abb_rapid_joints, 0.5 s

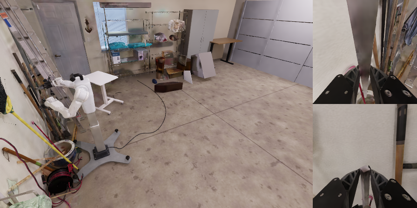R joints -93 -45 105 -135 73 39 -27, 490 -263 1138, 98 17 -11, 15 -98 -15, 23. L joints 53 -96 -36 -76 -19 47 7, 529 -230 890, 65 -55 -53, -73 -66 -20, 18. Camera -158 1796 1974, -34 -77 -54, -92 40 0
T_ROB_R: MoveAbsJ [-92.7,-44.7,105.1,-135.0,73.2,39.2,-26.6], vmax, fine, tool0;
T_ROB_R: g_MoveTo 23.0;
T_ROB_L: MoveAbsJ [52.6,-95.7,-35.9,-75.9,-18.7,46.7,7.3], vmax, fine, tool0;
T_ROB_L: g_MoveTo 18.3;

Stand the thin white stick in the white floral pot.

T_ROB_R: MoveAbsJ [-69.9,-45.0,83.2,-132.4,80.4,40.9,-39.9], vmax, fine, tool0;
T_ROB_R: g_MoveTo 0.0;
T_ROB_L: MoveAbsJ [54.8,-85.4,-42.5,-89.2,-21.0,53.9,6.7], vmax, fine, tool0;
T_ROB_L: g_MoveTo 0.0;
